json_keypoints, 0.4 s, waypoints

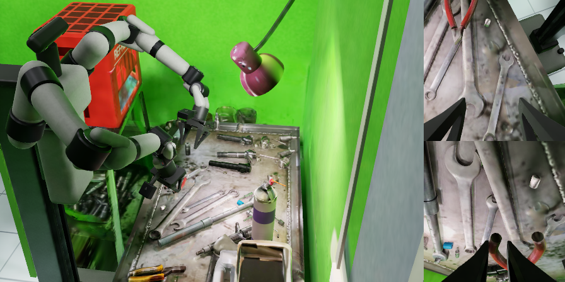R 324 26 109, 19 28 -94, -83 56 0, 18. L 330 221 154, -24 -56 -79, -92 38 1, 54. Camera 628 -1183 1077, -13 83 -54, 99 15 0
{"right": {"points": [300.7, -8.2, 221.9, 339.3, 14.8, 109.0, 307.8, 36.2, 109.0]}, "left": {"points": [358.0, 288.4, 249.0, 295.6, 234.9, 154.2, 363.6, 206.8, 153.7]}}

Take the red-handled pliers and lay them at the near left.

{"right": {"points": [281.5, 50.3, 229.6, 311.2, 80.1, 116.8, 294.0, 90.3, 116.8]}, "left": {"points": [353.9, 264.4, 253.6, 291.0, 212.4, 157.9, 360.4, 183.2, 157.8]}}
